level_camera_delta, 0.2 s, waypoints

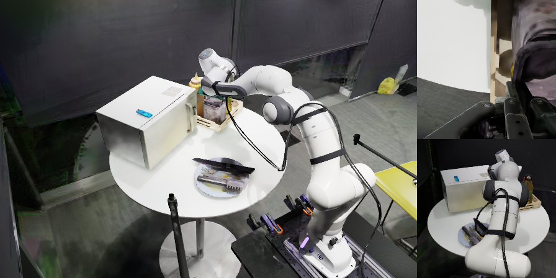R 85 861 1418, 27 90 35, -85 5 53, 7. Camera 1031, 0 63 78, 100 0 0

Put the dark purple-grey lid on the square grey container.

R495507502500500500493
